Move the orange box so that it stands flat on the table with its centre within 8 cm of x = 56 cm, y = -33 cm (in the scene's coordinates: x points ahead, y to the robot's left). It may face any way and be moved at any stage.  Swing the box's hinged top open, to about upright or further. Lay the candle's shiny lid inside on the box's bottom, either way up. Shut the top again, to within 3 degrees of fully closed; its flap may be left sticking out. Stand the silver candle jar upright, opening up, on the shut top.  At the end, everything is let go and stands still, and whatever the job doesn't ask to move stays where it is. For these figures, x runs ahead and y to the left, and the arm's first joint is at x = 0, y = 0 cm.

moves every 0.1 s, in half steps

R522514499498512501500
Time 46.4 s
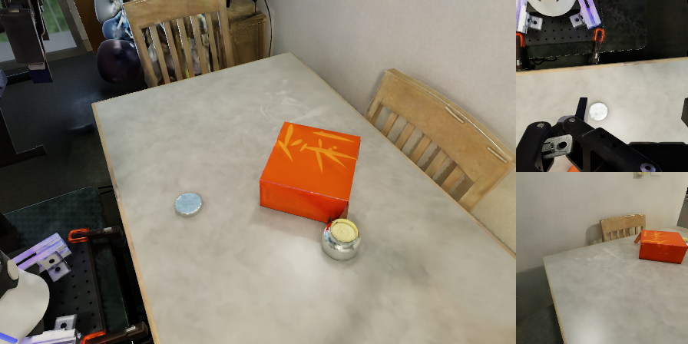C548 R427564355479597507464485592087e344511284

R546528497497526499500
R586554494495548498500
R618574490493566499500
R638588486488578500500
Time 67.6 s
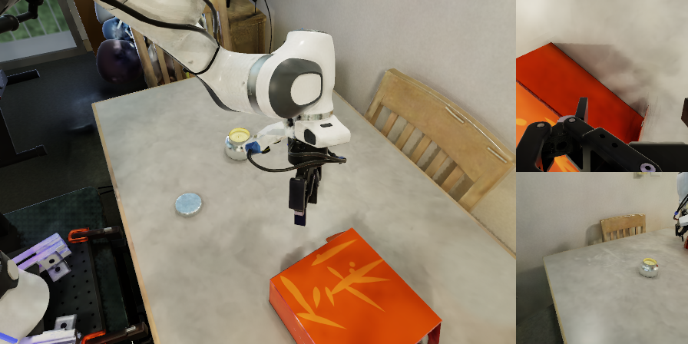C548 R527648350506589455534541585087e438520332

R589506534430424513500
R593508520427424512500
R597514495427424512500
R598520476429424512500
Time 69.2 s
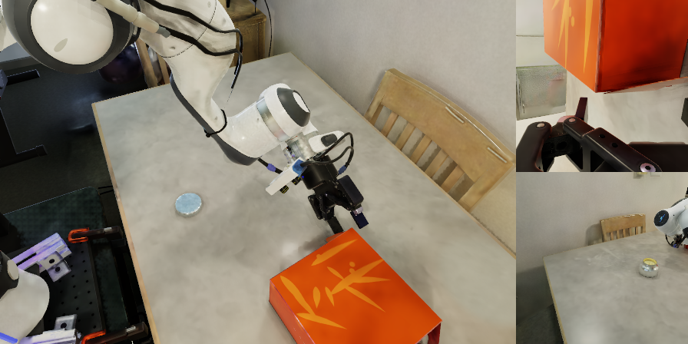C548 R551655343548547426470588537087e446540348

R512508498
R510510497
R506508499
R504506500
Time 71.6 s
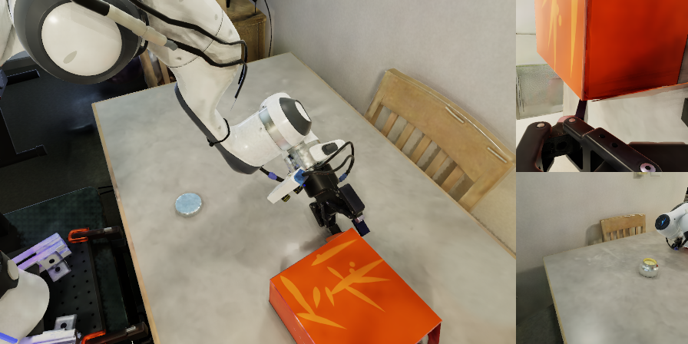C548 R552659340548547426470588536087e448543348

R505516477
R509510479
R512508480
R514508479
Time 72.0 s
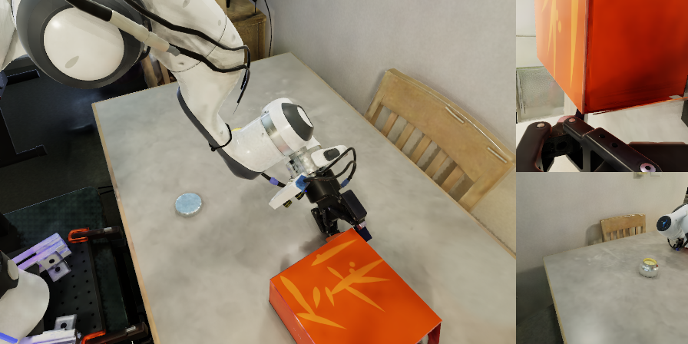C548 R553660337548546425471589536087e448543347

R516508480
R518508479
R518508479
R519508481
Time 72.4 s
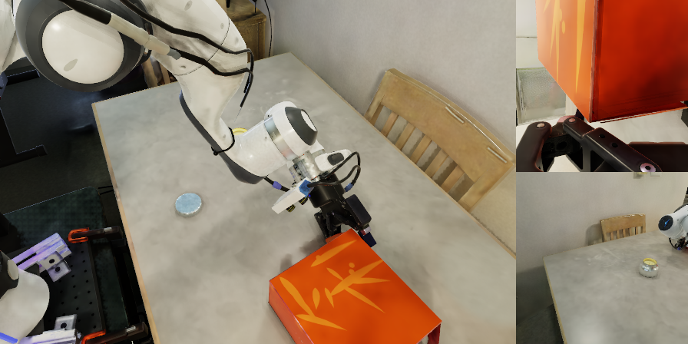C548 R555660334548546425471589536087e449544345

R518506483
R519500485496494497500
R518494488491494496500
R519488489487494493500
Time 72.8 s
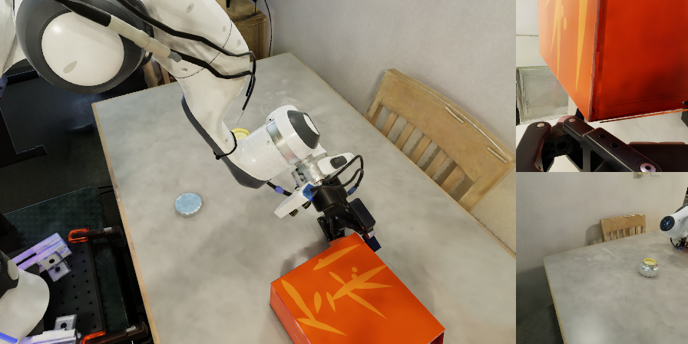C548 R556659332549544425471590534087e450544345

R518482490484496491500
R518474490480496488500
R517472493477498487500
R513464495485502485500
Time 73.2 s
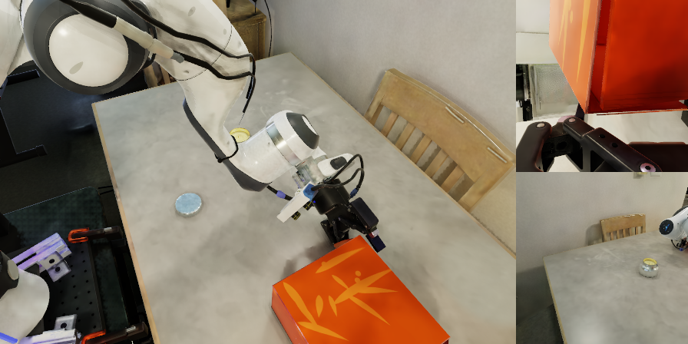C548 R558657330551537422475593527087e450546347

R513458495492508481500
R511446496502510478500
R510440497507510476500
R505434497511508474500
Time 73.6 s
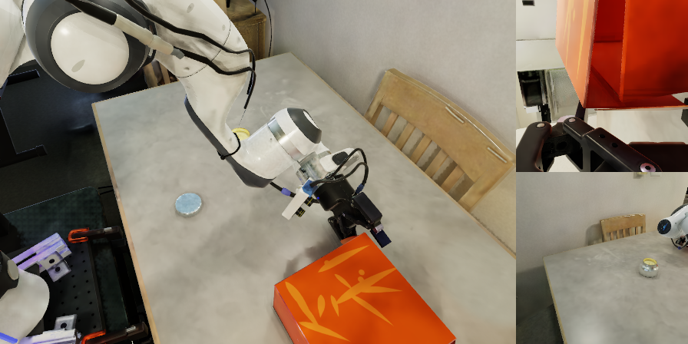C548 R561652330552532421486595529087e449546348

R498428496512504475500
R494432497511502478500
R486440496509500484500
R483458493506500490500
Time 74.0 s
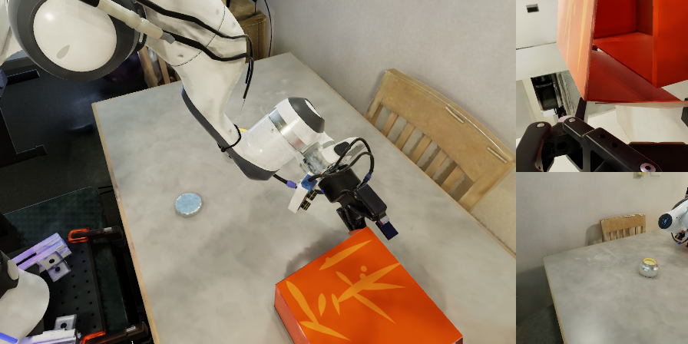C548 R563644330554530421497594534087e447542347

R480472493
R483482493
R483488493
R484488495
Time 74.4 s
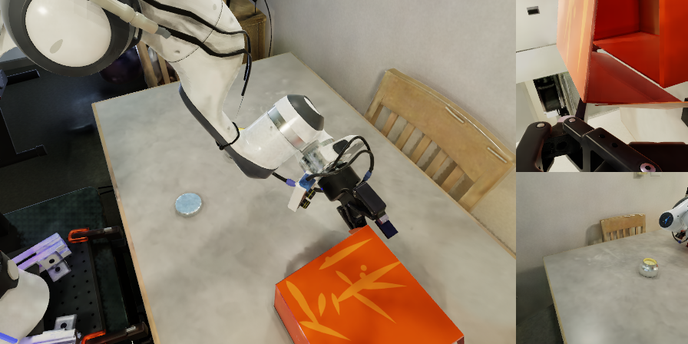C548 R562643330554530421499594535087e447541347

R485486494
R487488498
R490492499
R496498500
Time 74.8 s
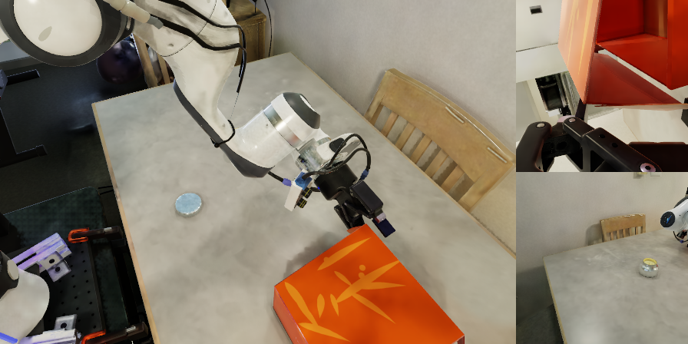C548 R560641330554530421498594534087e445539348

hold
hold
R503504501
R503504501
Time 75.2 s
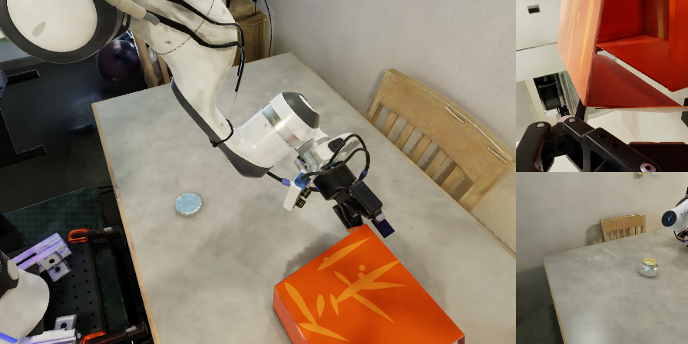C548 R560641329554530422498594535087e445538347

R503502501
R503502501
R503502501
R503502501
R503502501
R503502501
R503502501
R503502501
R503502501
R503502501
R503502501
R503502501
R499486498503500494500
R495470496508500485500
R489442492513500474500
R483418489519500467500
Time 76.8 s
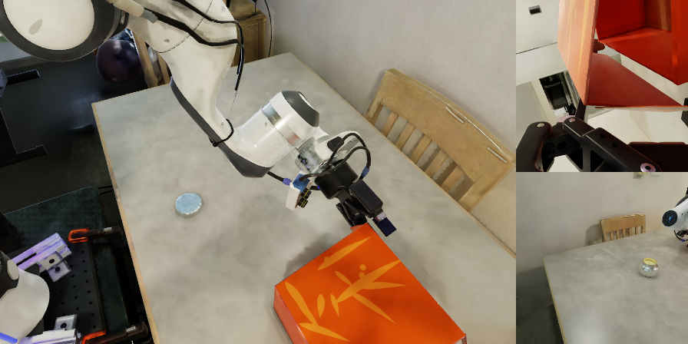C548 R561638329557529423506592539087e444536347

R468398483525498462500
R455388481527498458500
R443386474530498454500
R432390471530500454500
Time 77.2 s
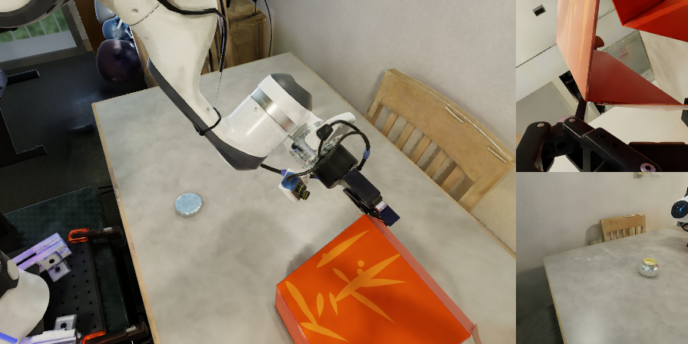C548 R559623328563524427527582550087e437526343

R422396465531500456500
R417400461531500456500
R411404458530500454500
R406406453528500455500
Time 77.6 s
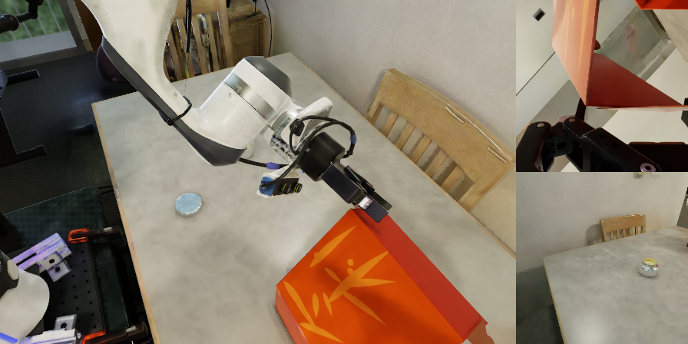C548 R552611323569520431544565562087e428514337

R402410449527502458500
R397414445526504461500
R393420442526512465500
R390426440528518469500
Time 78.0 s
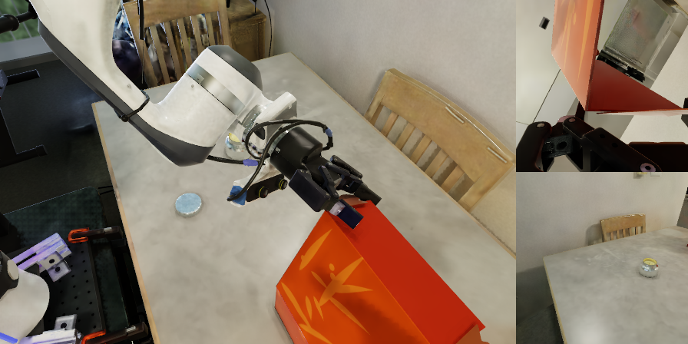C548 R542601317571517431557545569087e417505328

R388434440531524474500
R384444438536528478500
R379454436540532485500
R374462436544534489500
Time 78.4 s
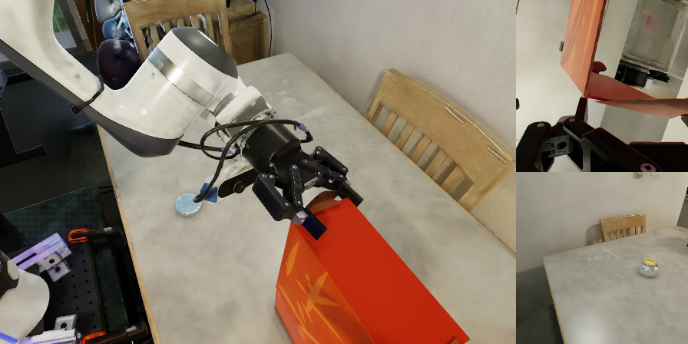C548 R529594309564522427569525568087e407500317

R372472437546534493500
R372482436550532496500
R372492437551530497500
R373502439553526501500
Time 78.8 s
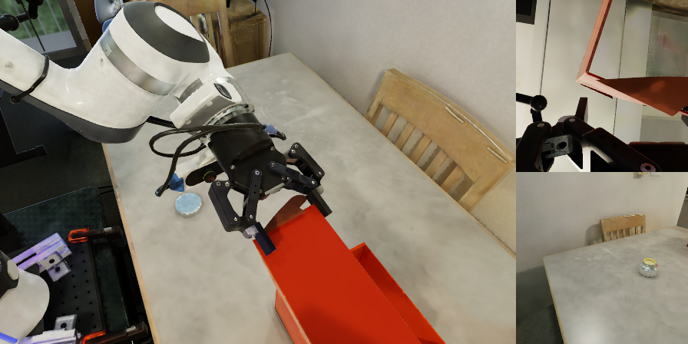C548 R514592302554538424580507560087e394497304

R382512446551522502500
R393518454552516504500
R401524461550514504500
R406528465549512503500
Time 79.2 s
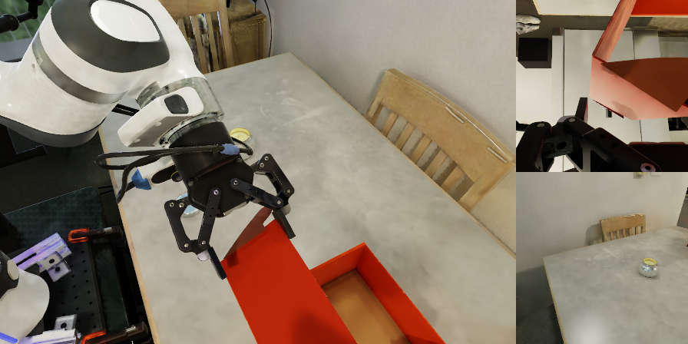C548 R502594295547554430585493552087e380498291

R410528469542510502500
R414528472537508500500
R427526478528506501500
R439522483521504500500
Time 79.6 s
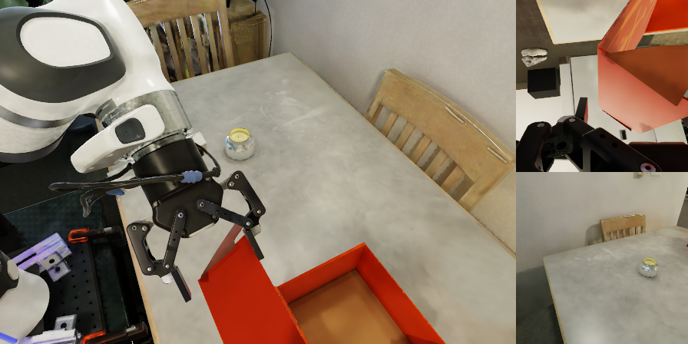C548 R493597290545564437587485546087e369502282

R453516510514502501500
R463512532510502501500
R464510556506502503500
R465506574
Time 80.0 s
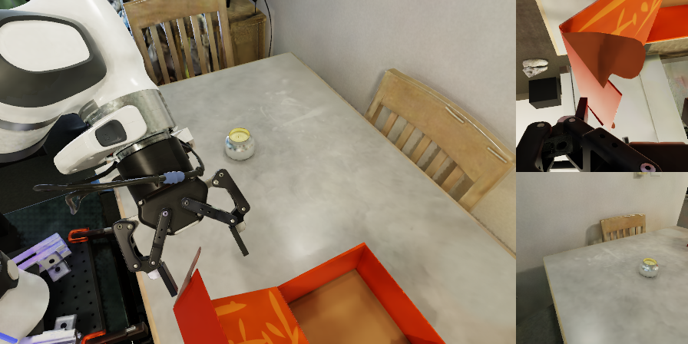C548 R489598295545566440587482546087e365504279

R460504586
R455504588
R458502573497504504500
R464502556495504503500
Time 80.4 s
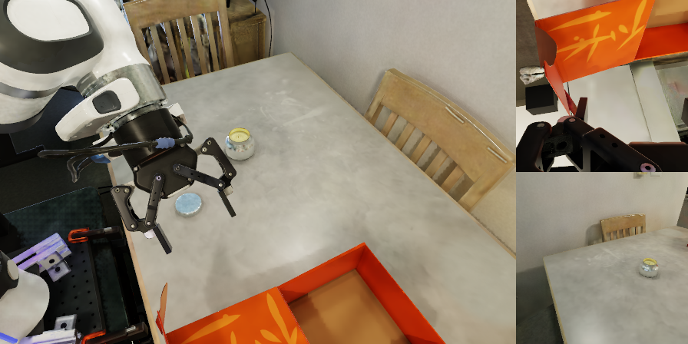C548 R484599308547567443586480547087e367503280

R474500528496506505500
R482498510496506505500
R486496499496506505500
R488494495496506505500
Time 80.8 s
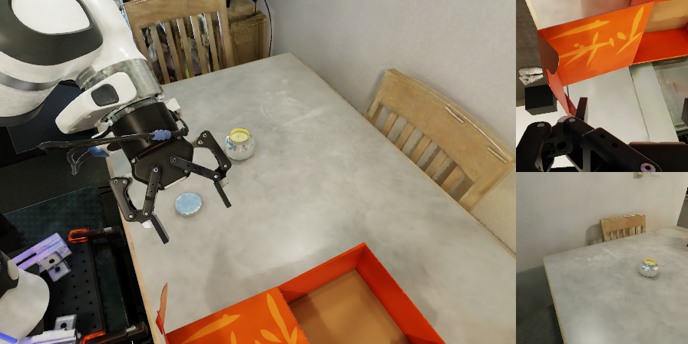C548 R483599311547567443586480547087e368502281

R489494497496506505500
R489494497496506505500
R491496500497504504500
R496498500
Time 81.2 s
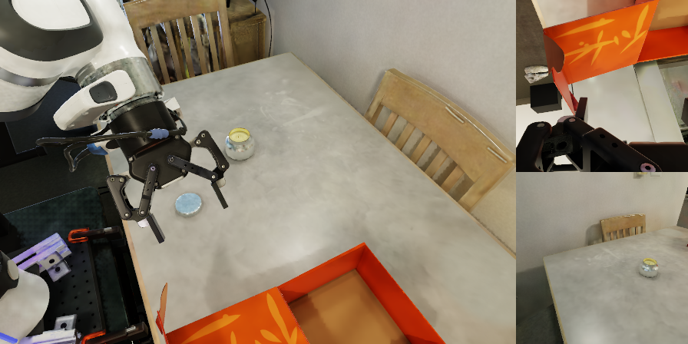C548 R482599311545567441587482545087e369502281

hold
hold
hold
hold
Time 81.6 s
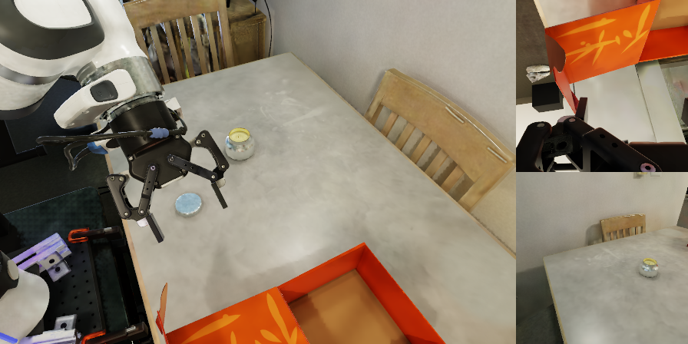C548 R482599311544567440588482545087e369502281

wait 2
R514500522499488507500
R528500544501476515500
R552502583504456528500
R576506614506440536500
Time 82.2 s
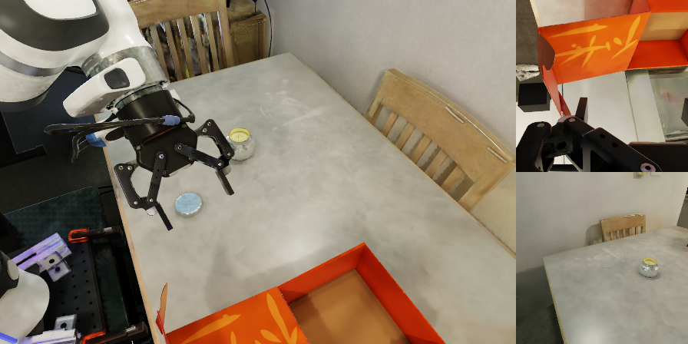C548 R485598317546570446582489556087e372501282

R580518630506426545500
R576528636506420549500
R543554625505416552500
R514576613504414550500
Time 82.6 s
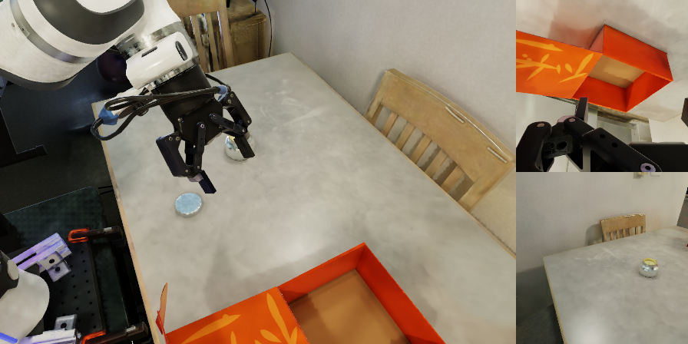C548 R492602337544583466554505584087e382499286

R471602593506414549500
R439618581506414549500
R416630571508414548500
R401634565510414547500
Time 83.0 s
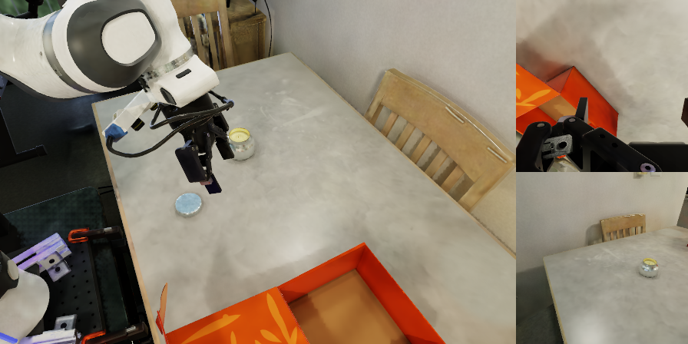C548 R485618349531594484512513598087e390498290

R396636564510416547500
R395634562510416547500
R401634565510418547500
R408636566511420544500
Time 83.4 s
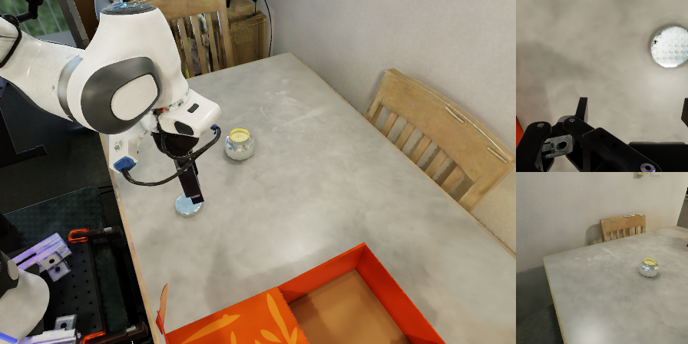C548 R467637359508600497467505594087e398498298

R435632565505444527500
R461628562503466510500
R488608545498484496500
R509590529494492489500e478538694
